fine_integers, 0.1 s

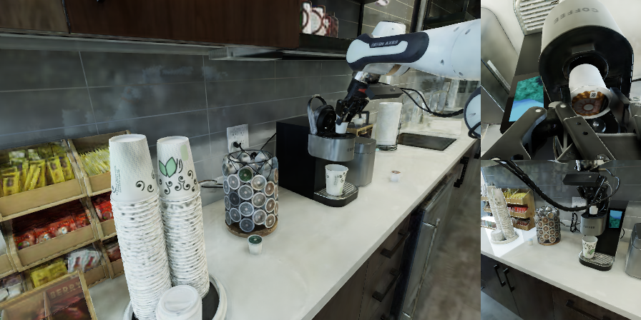R 727 -326 349, 41 -4 -91, 13 99 1, 44. Camera 160 516 524, 80 -51 -32, -55 -84 -4
72701,-32645,34916,1823,27111,-237,4428

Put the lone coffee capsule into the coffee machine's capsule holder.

72841,-32545,34625,1892,27008,-185,431
